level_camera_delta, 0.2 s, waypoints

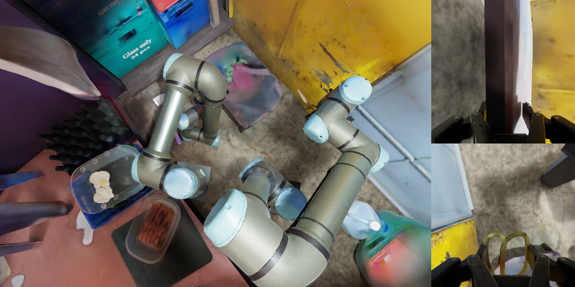R 321 930 214, 0 100 1, -88 0 -47, 60. L -51 1224 410, 70 40 59, 31 -92 24, 54. Camera 1391, -8 99 11, 100 9 0

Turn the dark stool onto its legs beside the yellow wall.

R500500500500500500490 L510504508500500500501
